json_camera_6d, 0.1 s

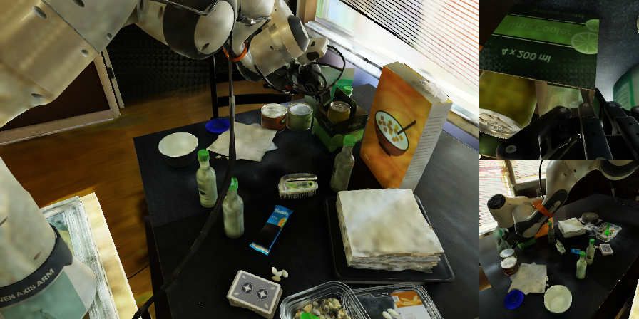R 262 -162 971, 55 66 51, -29 -43 86, 8. Camera 623, -3 -76 -65
{"arm": {"position": [0.262, -0.162, 0.971], "rotation": [-0.781, 0.623, 0.046, -0.290, -0.428, 0.856], "gripper": 0.008}}

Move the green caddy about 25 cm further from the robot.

{"arm": {"position": [0.269, -0.158, 0.984], "rotation": [-0.768, 0.636, 0.075, -0.296, -0.456, 0.839], "gripper": 0.007}}
